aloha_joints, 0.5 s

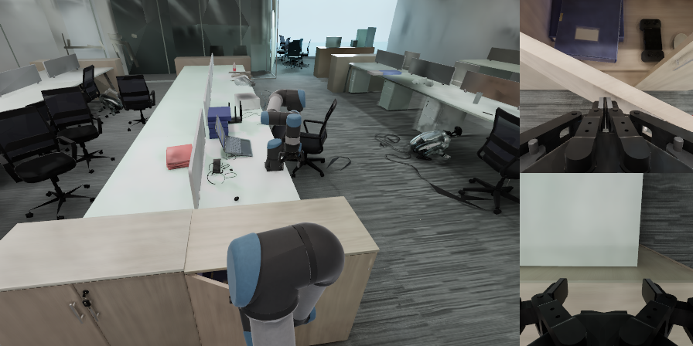R joints -105 -81 83 -91 -90 165, -35 -242 592, 0 0 -100, -100 -9 0, 85. L joints -170 -70 146 -191 -94 9, 225 423 380, 4 -42 -91, -100 -10 0, 1. Camera 195 1022 1342, -4 -85 -53, -100 4 0
[-2.969, -1.214, 2.552, -3.342, -1.642, 0.151, 0.01, -1.833, -1.422, 1.441, -1.588, -1.572, 2.880, 1.00]

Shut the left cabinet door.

[-3.092, -1.152, 2.408, -3.265, -1.591, 0.040, 0.00, -1.833, -1.422, 1.441, -1.588, -1.572, 2.880, 1.00]
